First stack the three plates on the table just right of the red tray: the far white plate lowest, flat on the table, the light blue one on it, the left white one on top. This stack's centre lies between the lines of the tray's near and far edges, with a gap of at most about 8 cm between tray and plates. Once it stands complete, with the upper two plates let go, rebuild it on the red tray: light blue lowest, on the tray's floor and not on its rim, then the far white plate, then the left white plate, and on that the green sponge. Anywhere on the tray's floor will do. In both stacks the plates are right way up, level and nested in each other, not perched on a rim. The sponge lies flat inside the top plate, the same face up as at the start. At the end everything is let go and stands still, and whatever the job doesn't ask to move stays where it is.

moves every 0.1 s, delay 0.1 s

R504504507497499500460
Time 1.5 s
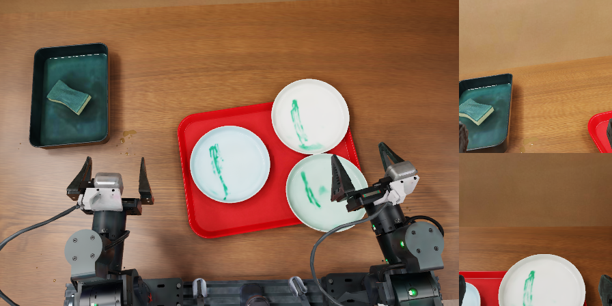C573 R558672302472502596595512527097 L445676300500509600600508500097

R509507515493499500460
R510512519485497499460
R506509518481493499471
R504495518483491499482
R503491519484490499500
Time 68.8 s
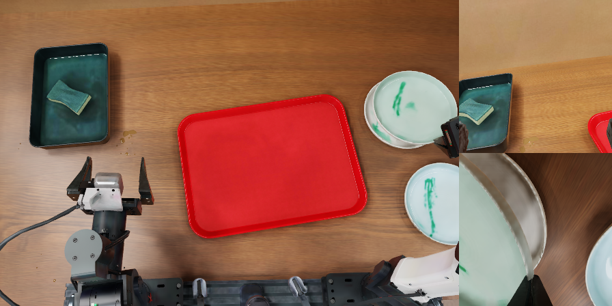C573 R611699316486593533538536415002 L445676300500509600600508500097

R462479492506487502498
R465490491503489504499
R466495492503490505498
R466497491504490504499
R460497488503489505499
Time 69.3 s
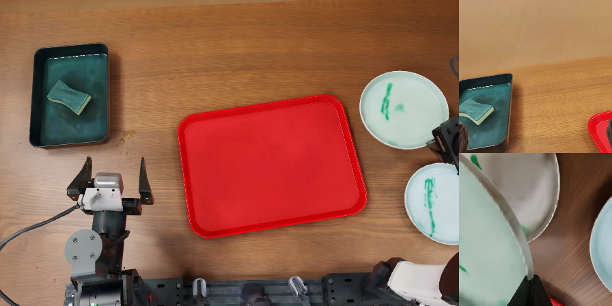C573 R602694311484593533547536420002 L445676300500509600600508500097

R460496488504489505499
R460496489503490505498
R460497487503490505499
R460497487502491505498
R460498486502491506499
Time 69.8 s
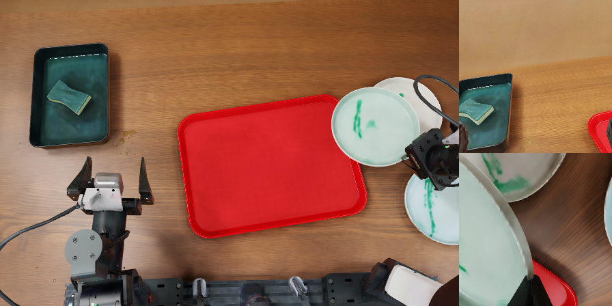C573 R588695304480593530556536425002 L445676300500509600600508500097

R458497485502491506499
R456497484502491506499
R454495483502491505499
R465495489501494505498
R469506492500496505499
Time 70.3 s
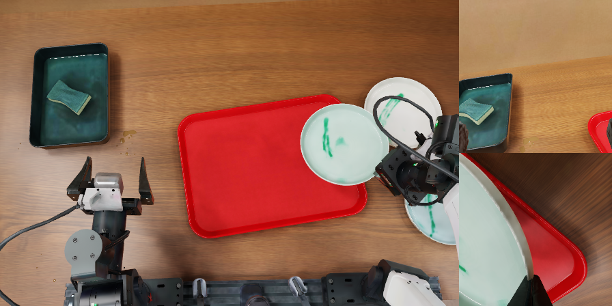C573 R573696296476593528565537434002 L445676300500509600600508500097

R470519495500497505498
R468524494500496505498
R474523497500498505498
R481519501500499505499
R486517502500500505499
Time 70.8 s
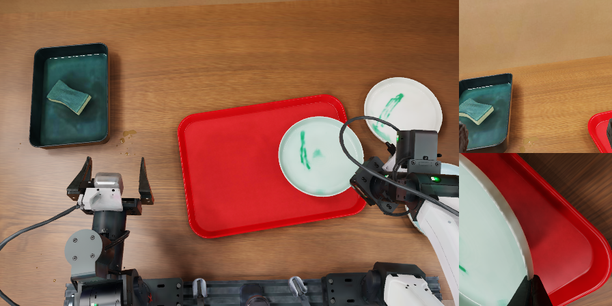C573 R564705294475593527569537437002 L445676300500509600600508500097

R488513501498500505499
R488511500498499505499
R489508501499499505498
R489508501499498505499
R489507501499498505499
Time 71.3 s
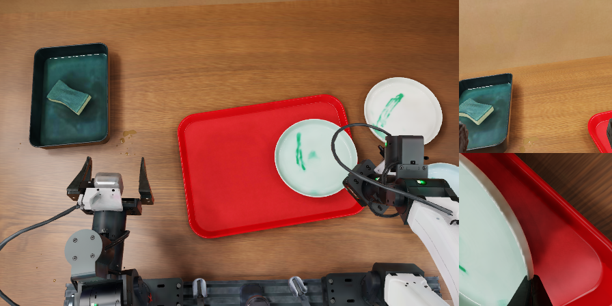C573 R563711294475593528567537436002 L445676300500509600600508500097

R489505501499498505498
R489505501499498505499
R489505501499498505499
R489505501499498505499
R490503500499498505499
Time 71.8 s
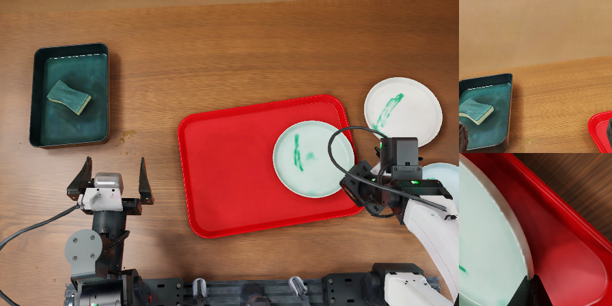C573 R562714295475593528567537436002 L445676300500509600600508500097

R490501500499498504499
R491500499499498504499
R491500499499497504499
R492500499499497504499
R492500500499497504499
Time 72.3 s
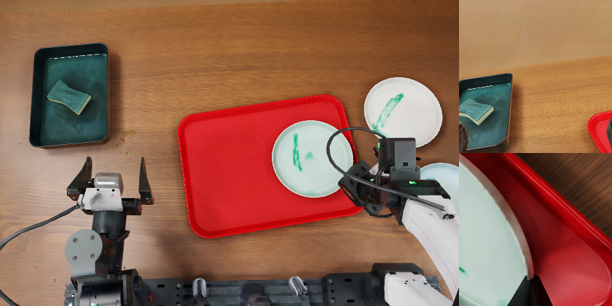C573 R561715295475593528567537436002 L445676300500509600600508500097

R492500500499498504499
R492500500499498504499
R492500500499497504520
R492500500499497504520
R492500500499497504513
R492499500500498504500
R492499500500498504500
